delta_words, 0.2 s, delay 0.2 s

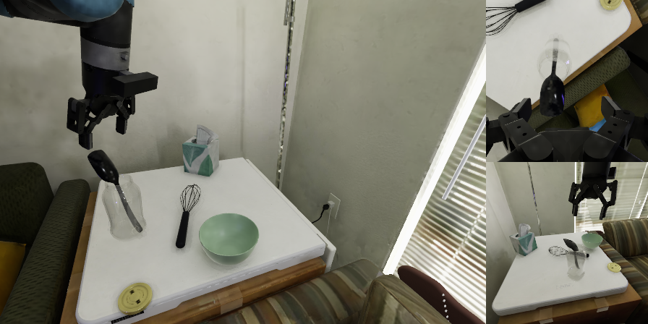R -285 195 480, -26 96 9, -30 1 -95, 85. Camera 492, 2 45 89, 100 -5 0

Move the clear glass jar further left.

R left 2 down 46 away 38 cw 4 tipleft 2
